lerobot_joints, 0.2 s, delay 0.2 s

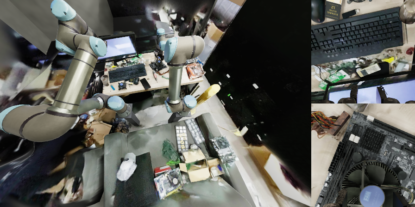R joints 98 -62 90 -118 -90 48, 616 -83 87, 0 0 -100, 63 78 0, 57. L joints 73 -128 113 -103 -82 -15, 368 376 412, 48 1 -88, -2 100 0, 25. Camera -294 -4 874, 39 -2 -92, -2 -100 1
{"right_j1.pos": 98.4, "right_j2.pos": -62.0, "right_j3.pos": 89.9, "right_j4.pos": -117.8, "right_j5.pos": -90.4, "right_j6.pos": 48.4, "right_grip.pos": 65, "left_j1.pos": 72.9, "left_j2.pos": -127.6, "left_j3.pos": 112.7, "left_j4.pos": -103.3, "left_j5.pos": -82.2, "left_j6.pos": -15.3, "left_grip.pos": 29}

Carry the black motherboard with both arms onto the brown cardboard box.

{"right_j1.pos": 98.5, "right_j2.pos": -62.4, "right_j3.pos": 89.1, "right_j4.pos": -116.6, "right_j5.pos": -90.7, "right_j6.pos": 48.5, "right_grip.pos": 37, "left_j1.pos": 72.9, "left_j2.pos": -127.6, "left_j3.pos": 112.7, "left_j4.pos": -103.3, "left_j5.pos": -82.2, "left_j6.pos": -15.3, "left_grip.pos": 29}
